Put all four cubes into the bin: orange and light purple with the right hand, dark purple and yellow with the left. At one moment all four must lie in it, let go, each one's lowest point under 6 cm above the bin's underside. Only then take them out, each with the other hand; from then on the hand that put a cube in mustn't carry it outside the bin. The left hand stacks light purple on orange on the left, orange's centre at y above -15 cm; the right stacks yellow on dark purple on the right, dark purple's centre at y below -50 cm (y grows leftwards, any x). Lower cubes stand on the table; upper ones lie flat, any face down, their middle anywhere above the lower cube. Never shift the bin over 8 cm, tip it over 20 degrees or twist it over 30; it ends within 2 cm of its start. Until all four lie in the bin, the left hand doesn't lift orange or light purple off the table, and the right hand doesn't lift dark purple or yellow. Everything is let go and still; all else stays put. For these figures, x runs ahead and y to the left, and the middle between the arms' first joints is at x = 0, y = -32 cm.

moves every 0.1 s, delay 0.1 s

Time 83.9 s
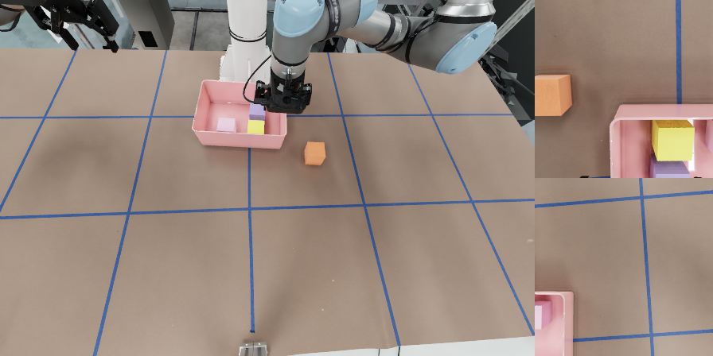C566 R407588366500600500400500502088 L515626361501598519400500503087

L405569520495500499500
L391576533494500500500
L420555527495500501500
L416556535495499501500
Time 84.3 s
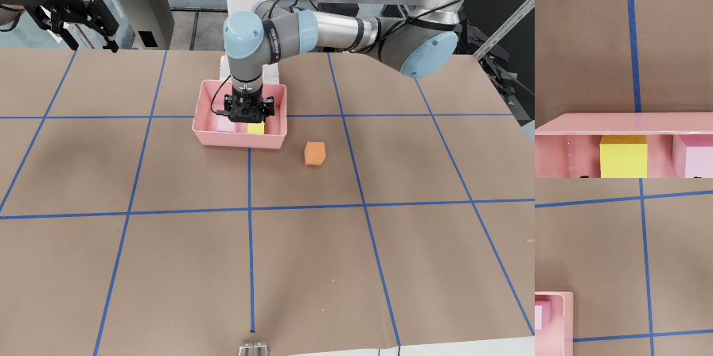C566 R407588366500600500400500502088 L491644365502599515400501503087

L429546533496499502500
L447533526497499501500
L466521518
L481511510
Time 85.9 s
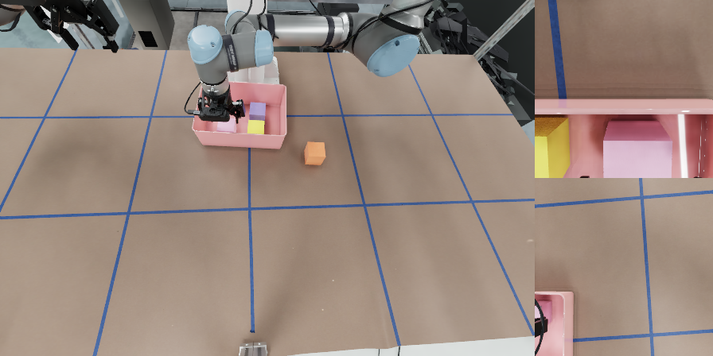C566 R407588366500600500400500502088 L470658374500599510400500502087

L501511497
L501511497
L502509497
L501509498
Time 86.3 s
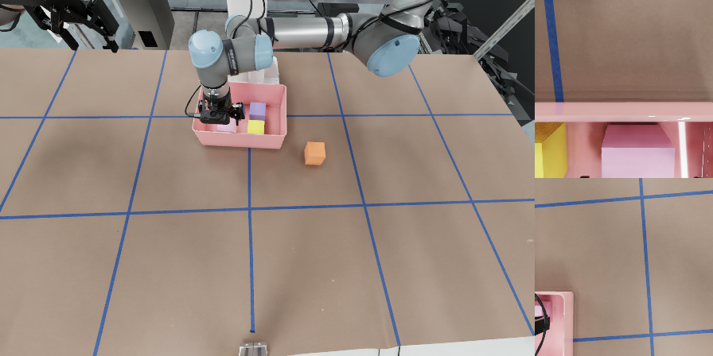C566 R407588366500600500400500502088 L470660374500599510400500502087

L501508498
L501507498
L501507498
L501506498
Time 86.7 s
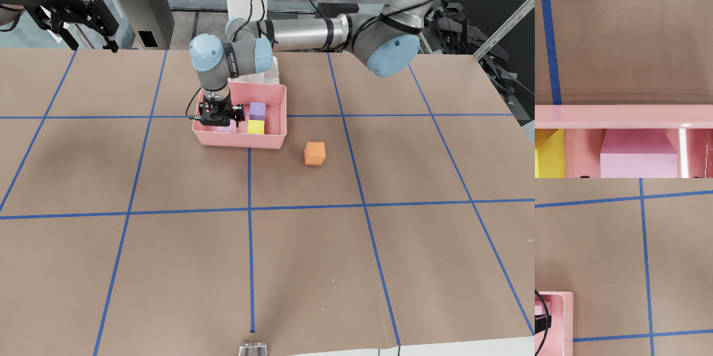C566 R407588366500600500400500502088 L470662374500599510400500502087

L501506498
L501505498
L501505498
L501505498
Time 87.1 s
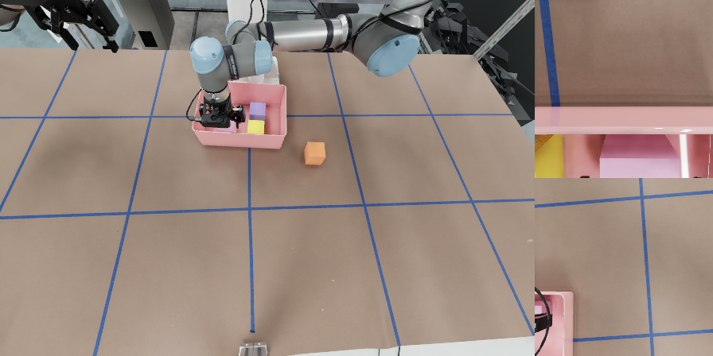C566 R407588366500600500400500502088 L470663373500599510400500502087

L501505498
L501505498
L501505498
L501505498
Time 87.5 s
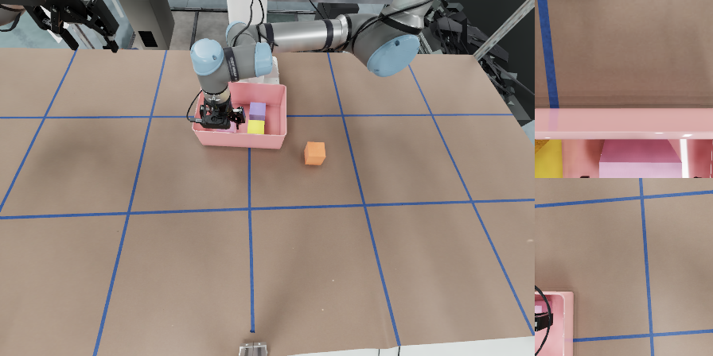C566 R407588366500600500400500502088 L470664373500599510400500502087

L501504498
L501504498
L501503498
L501502498
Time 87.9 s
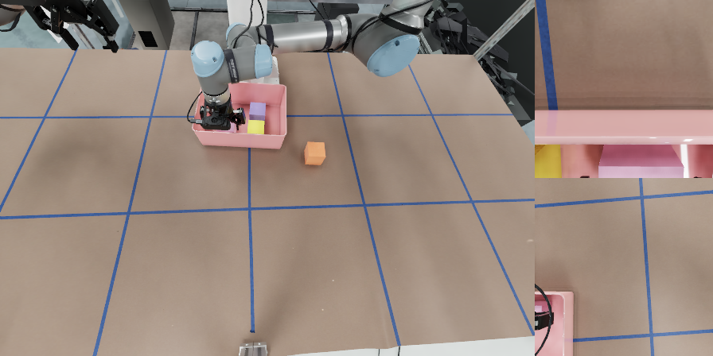C566 R407588366500600500400500502088 L470665373501599510400500502087

L501502498
L501501498
hold
hold
hold
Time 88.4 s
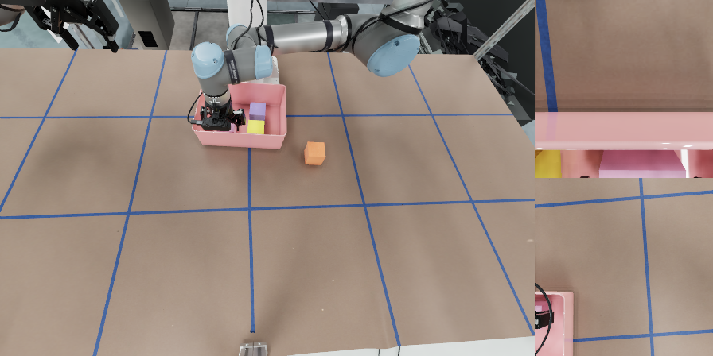C566 R407588366500600500400500502088 L470666372501599510400500502087

hold
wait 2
L500500501500501501460
L500500501500501501460
L500500501500501501460
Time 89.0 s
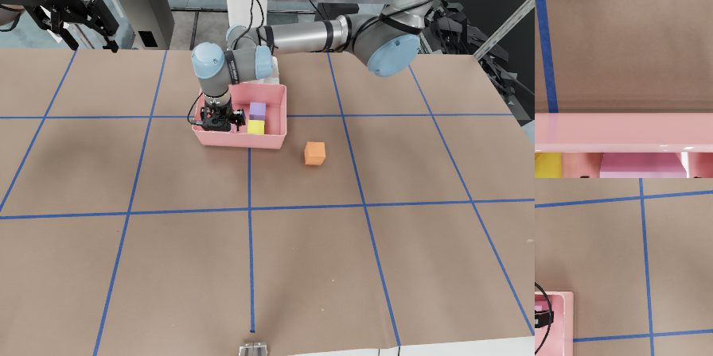C566 R407588366500600500400500502088 L470666372500599510400500503087

L500500501
L501500500500500500460
L501500500500500500460
L501490500500500500460
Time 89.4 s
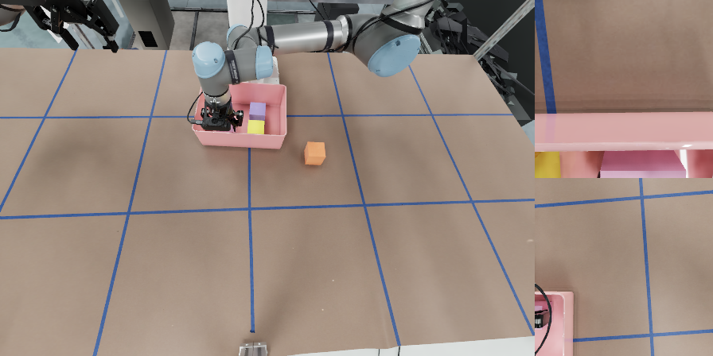C566 R407588366500600500400500502088 L470665372500599510400499503061

L501479500500500500460
L502458500500500499460
L503440499
L516430495
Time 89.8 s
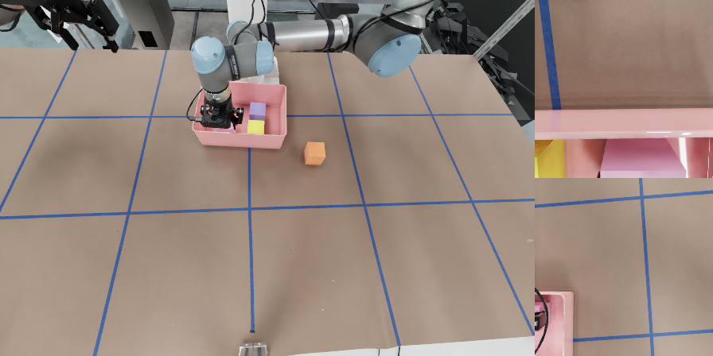C566 R407588366500600500400500502088 L471660373500599511400500503061

L527424491
L541426487
L553431485
L561437483
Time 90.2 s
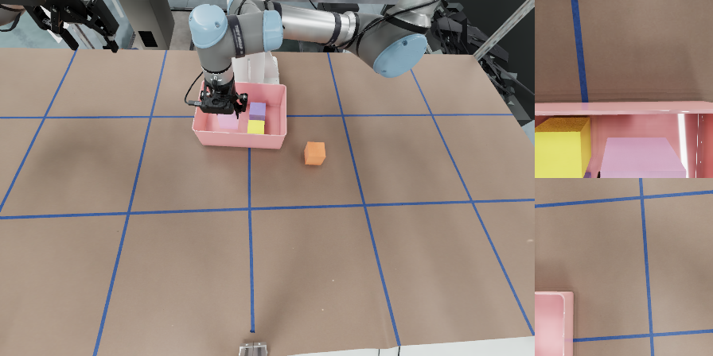C566 R407588366500600500400500502088 L476644371500599510400500503061

L565440483
L568442482
L570444481
L572446481
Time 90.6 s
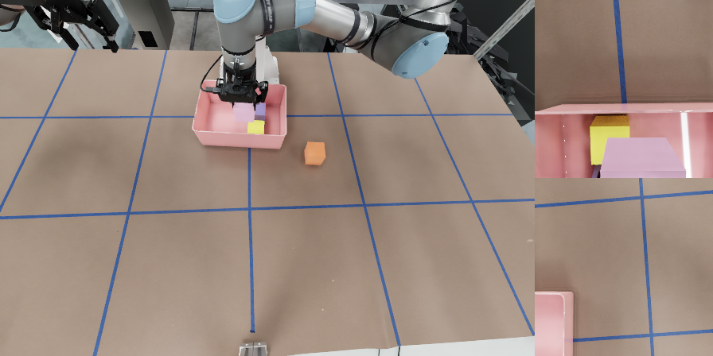C566 R407588366500600500400500502088 L493627366500599510400500504061

L573447481
L568452482
L563456483
L545468488
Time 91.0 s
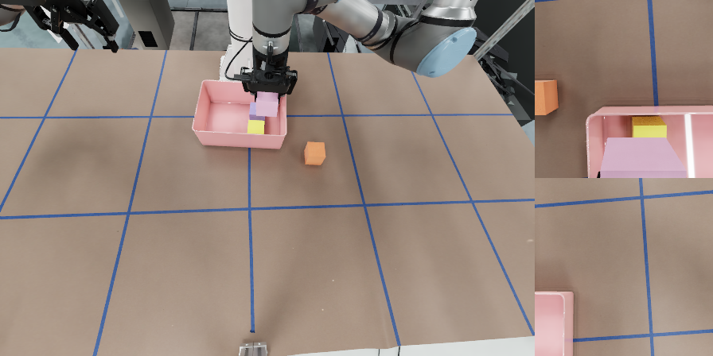C566 R407588366500600500400500502088 L510615362500599510400500504061

L530479492
L517488495
L508494497
L504497498
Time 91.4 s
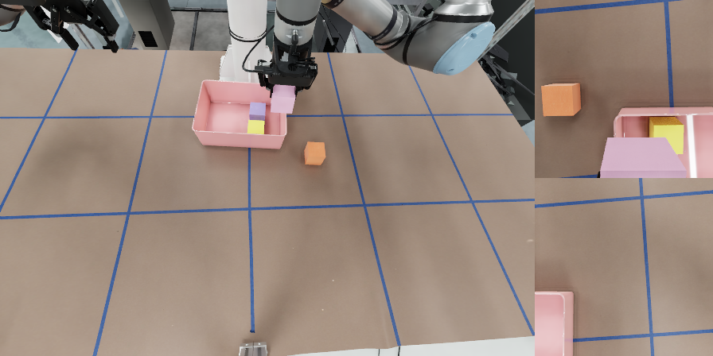C566 R407588366500600500400500502088 L517610360500599510400500504061

L502499499
hold
hold
hold
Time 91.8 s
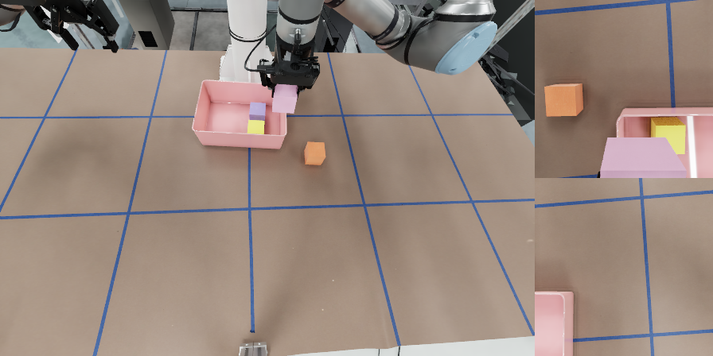C566 R407588366500600500400500502088 L518610359500599510400500503061

hold
L502506498
L512521493
L527543486
L546567479
L565585476
L580595476
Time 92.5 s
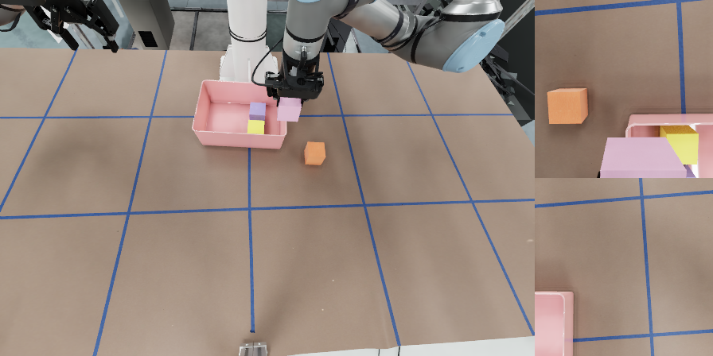C566 R407588366500600500400500502088 L525621356500599510400500503061

L567576483
L571572487
L567563491
L558551494
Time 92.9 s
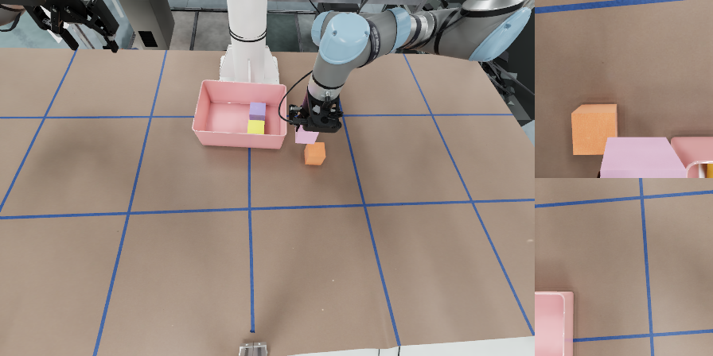C566 R407588366500600500400500502088 L540638352500599510400500503061

L542536496
L526522498
L514512499
L507506500
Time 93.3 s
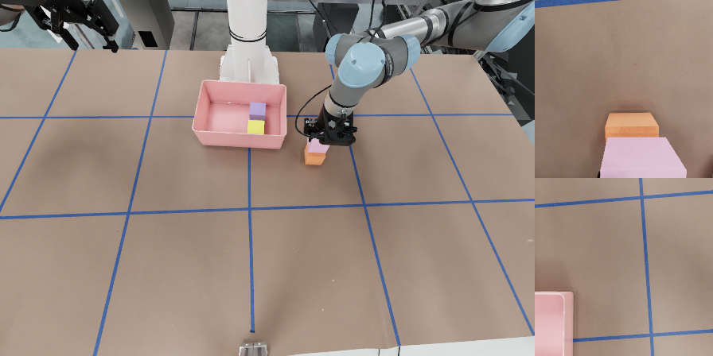C566 R407588366500600500400500502088 L552648351500599510400500503061

L503503500
hold
hold
hold
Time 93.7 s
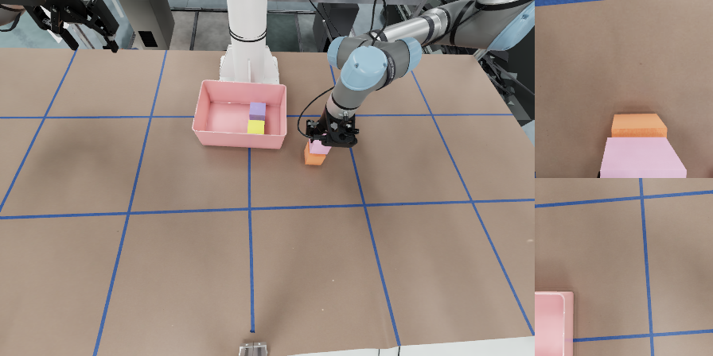C566 R407588366500600500400500502088 L553649351500599510400500503061

hold
hold
L499499500500499500527
L499499500500499500527
L499488500500499500527
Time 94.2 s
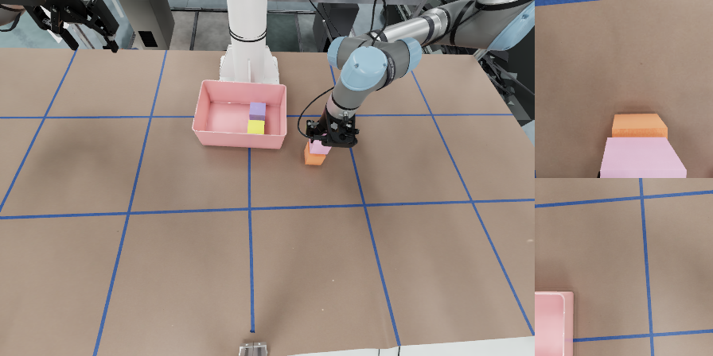C566 R407588366500600500400500502088 L553650351500599510400500503061

L499476500500500500527
L507456500500500500527
L515440500500500500514
L527438501
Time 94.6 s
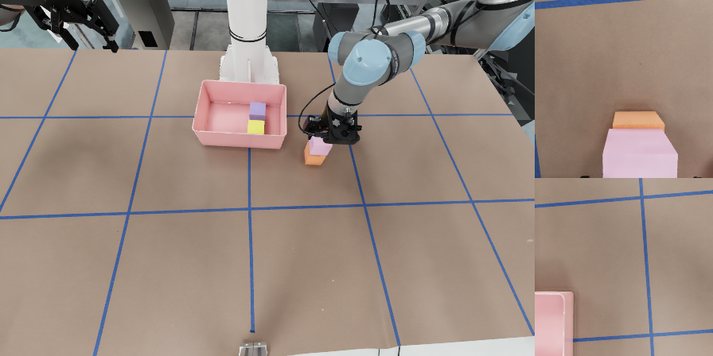C566 R407588366500600500400500502088 L554644351501599511400500502087

L536441502
L532458502
L524474502
L514486502
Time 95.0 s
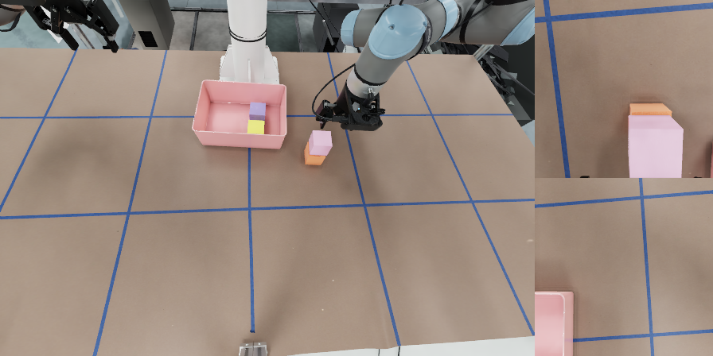C566 R407588366500600500400500502088 L560631351500599511400500502087

L508494501
L504497501
L503499501
hold
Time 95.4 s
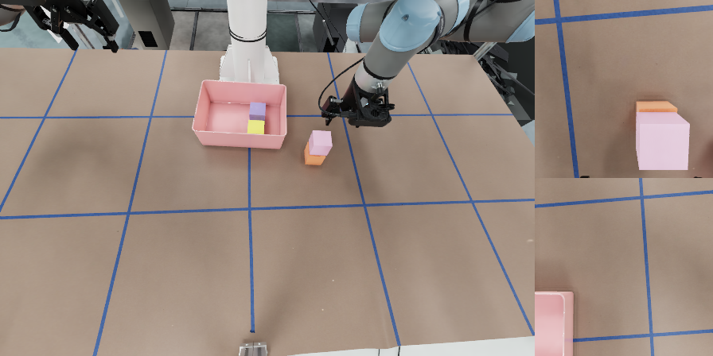C566 R407588366500600500400500502088 L563628351500599511400500502087

hold
hold
hold
hold
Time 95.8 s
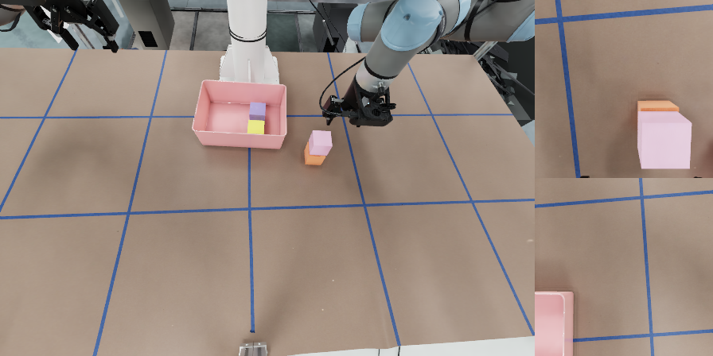C566 R407588366500600500400500502088 L563628351500599511400500502087

hold
R505503499
R518513495502500500500
R538528491503500500500
R562547487506500499500
R587566488508500499500
R610584494510500499500
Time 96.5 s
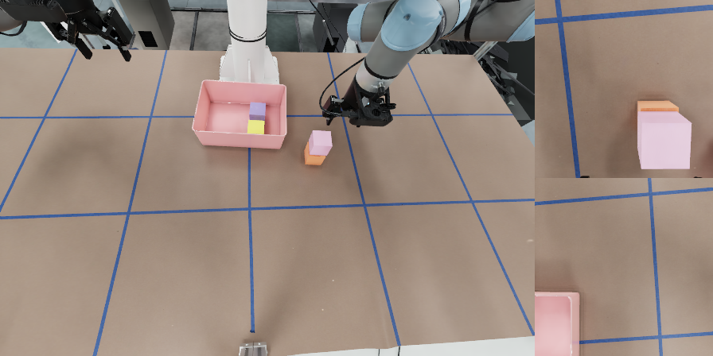C566 R415594364500600503400500502088 L563628351500599511400500502087

R591569498508500499500
R604579508509500499500
R615586521511500500500
R594570521509500500500
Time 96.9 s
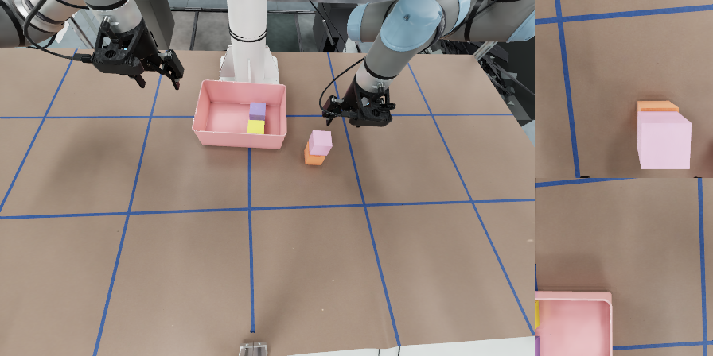C566 R438612363501599510400501502088 L563628351500599511400500502087

R606578534510500500500
R578557529507500500500
R590566542508500500500
R597571554510500500500
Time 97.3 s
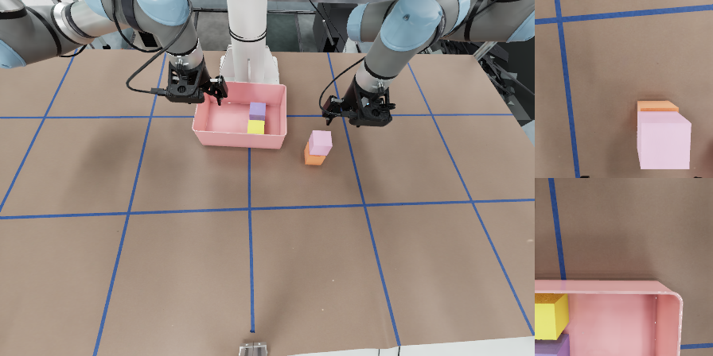C566 R462630369501598518400501502088 L563628351500599511400500502087

R579557547508500500500
R582559556509500500500
R578555560508500501500
R571550560508500501500
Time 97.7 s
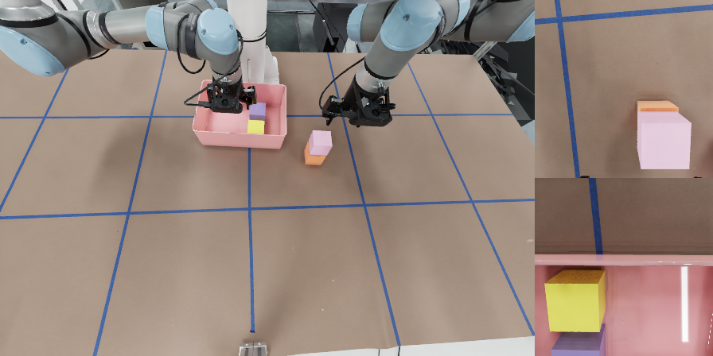C566 R483645381501597525400501502088 L563628351500599511400500502087

R558540551506500501500
R539526536504500500500
R523515522
R512508512
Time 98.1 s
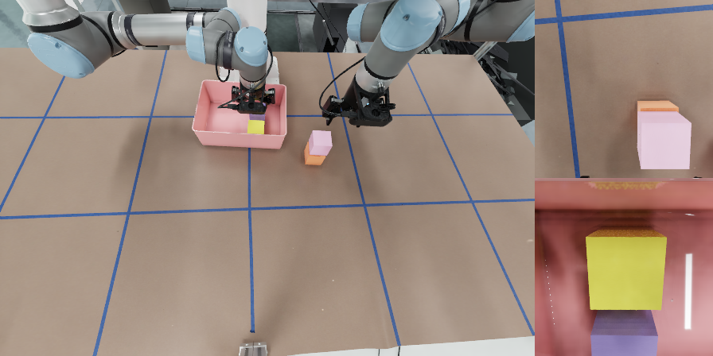C566 R497655393500595530400500502088 L563628351500599511400500502087

R506504506
R503502503
R502500501
hold
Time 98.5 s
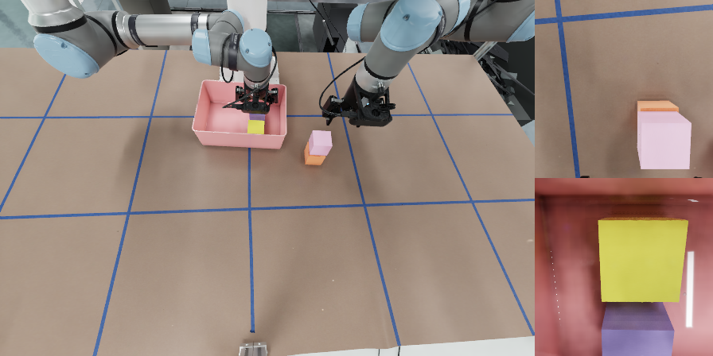C566 R499657395501595531400500502088 L563628351500599511400500502087

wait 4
R499503498
R499506497
R499509497
R499511496
R499512496
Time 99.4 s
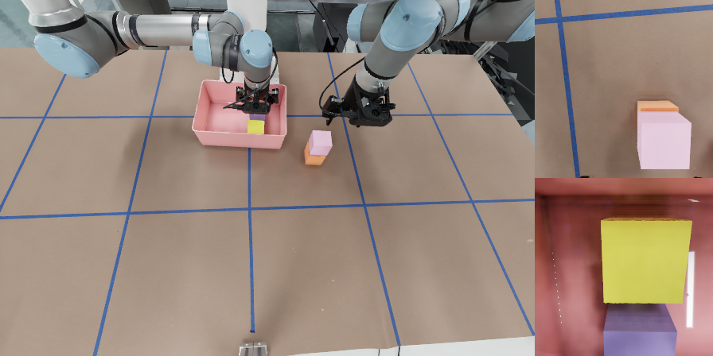C566 R500658395501595531400500502088 L563628351500599511400500502087

R499512496
R499510497
R499510497
R499509498
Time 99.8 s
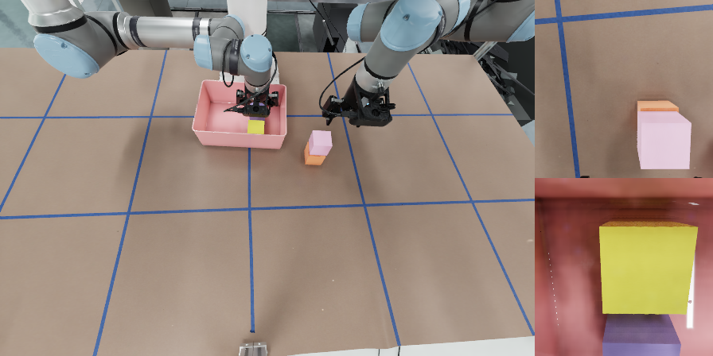C566 R500660394501595531400500502088 L563628351500599511400500502087

R499508498500501501500
R498508498
R498507498
R499507498
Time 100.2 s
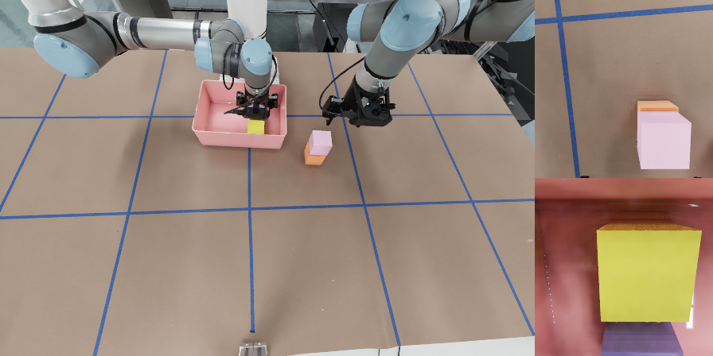C566 R499662394501595531400500502088 L563628351500599511400500502087

R499506498
R499506498
R499506498
R499505498
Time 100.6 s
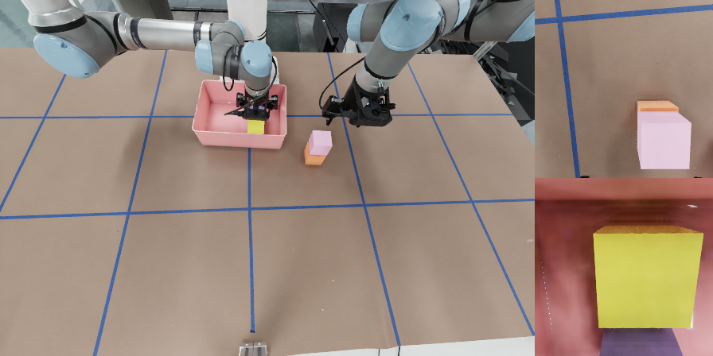C566 R499663393500595531400500503088 L563628351500599511400500502087

R499505498
R499505498
R499506498
R499506498
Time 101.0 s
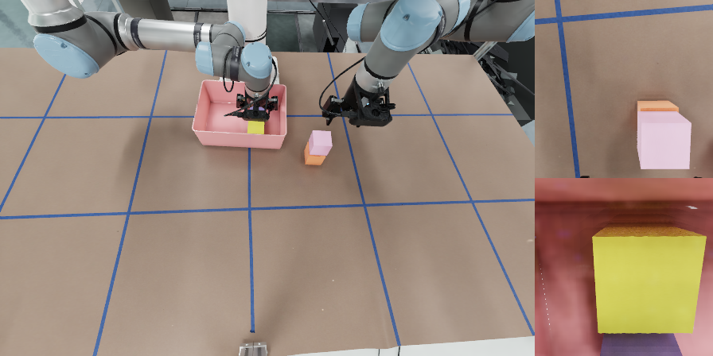C566 R499664393501595531400500503088 L563628351500599511400500502087

R499506498
R499505498
R499504498
R499503499
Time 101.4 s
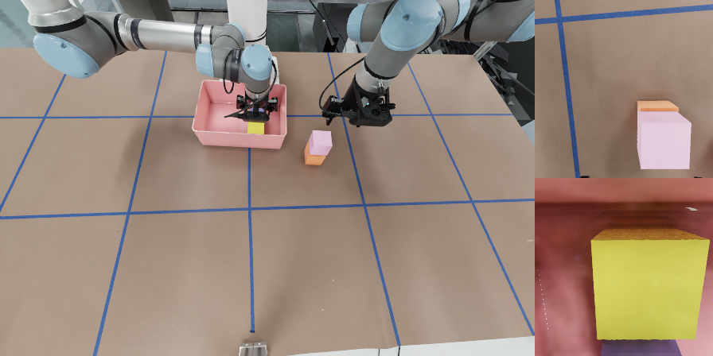C566 R499665393500595531400500503088 L563628351500599511400500502087

R499502499
hold
hold
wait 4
R501500500500500500460
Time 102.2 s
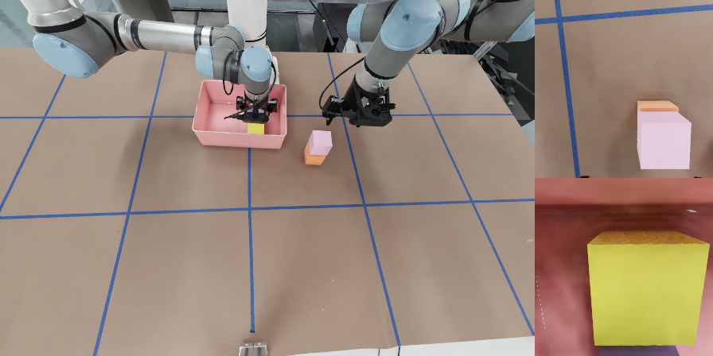C566 R499665393500595531400499503088 L563628351500599511400500502087

R501499500500500500460
R501499500500500500460
hold
R501499500500500500460
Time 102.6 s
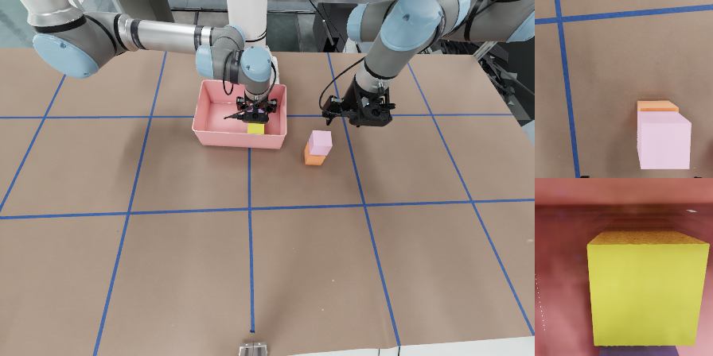C566 R499666393500595531400499503069 L563628351500599511400500502087

R501499500500500500460
R501487500500500500460
R500476500500500500460
R500453500500500500460
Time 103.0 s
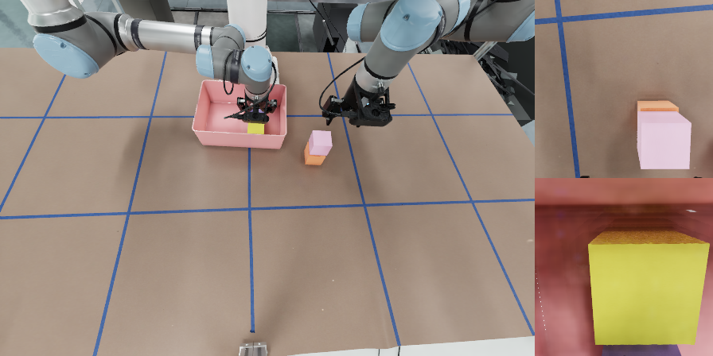C566 R499665392500595531400499503058 L563628351500599511400500502087

R500433500
R490424491
R479420481
R466425469
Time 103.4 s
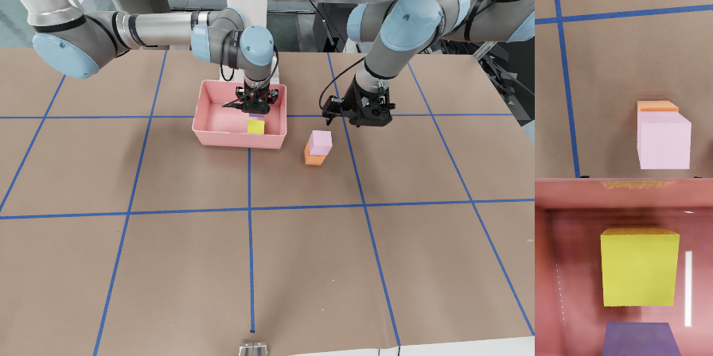C566 R499651392500595531400499503058 L563628351500599511400500502087

R456429460
R463449467
R458453464
R455454461
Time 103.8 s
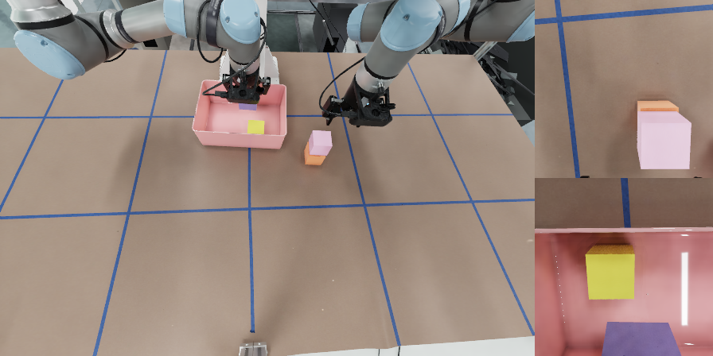C566 R489633383500595531400499503058 L563628351500599511400500502087

R449451455
R444448450
R456460461
R454459460
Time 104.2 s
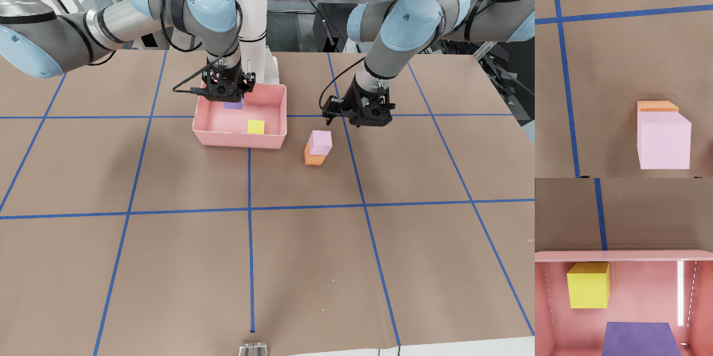C566 R479623373500595531400499503058 L563628351500599511400500502087

R453458458500501499490
R452458458
R452458457
R464468468
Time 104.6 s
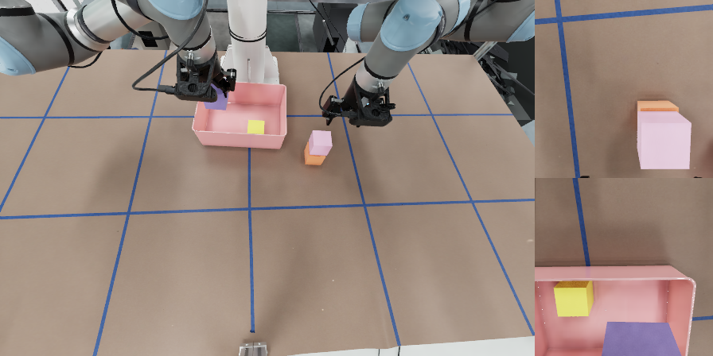C566 R468613363501595531400500504058 L563628351500599511400500502087

R475479479
R486488489
R492495495
R496498498
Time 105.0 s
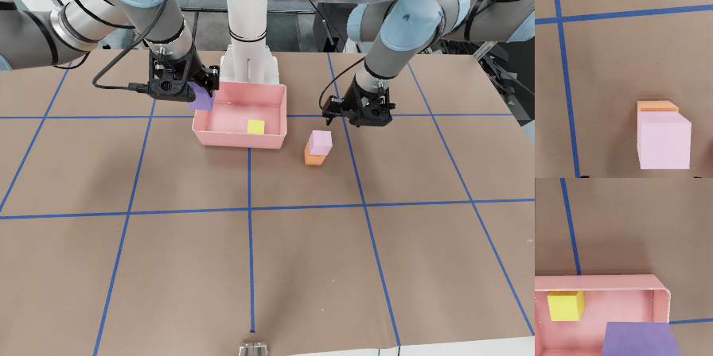C566 R461607357501595531400500504058 L563628351500599511400500502087

R497499499
hold
hold
hold
